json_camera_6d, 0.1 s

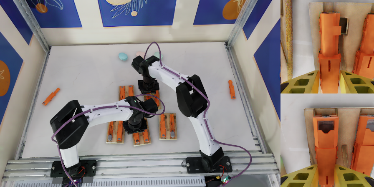R 42 2 1061, 1 50 86, 100 -7 3, 18. L -22 181 956, 2 51 86, 99 -15 7, 22. Camera 954, -2 -51 -86
{"right": {"position": [0.042, 0.002, 1.061], "rotation": [-0.077, -0.860, 0.504, 0.997, -0.072, 0.029], "gripper": 0.018}, "left": {"position": [-0.022, 0.181, 0.956], "rotation": [-0.168, -0.846, 0.506, 0.986, -0.152, 0.073], "gripper": 0.022}}

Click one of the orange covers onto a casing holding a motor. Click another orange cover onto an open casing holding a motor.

{"right": {"position": [0.044, 0.014, 1.075], "rotation": [-0.076, -0.845, 0.529, 0.996, -0.089, 0.001], "gripper": 0.003}, "left": {"position": [-0.024, 0.189, 0.964], "rotation": [-0.151, -0.842, 0.517, 0.988, -0.119, 0.096], "gripper": 0.009}}
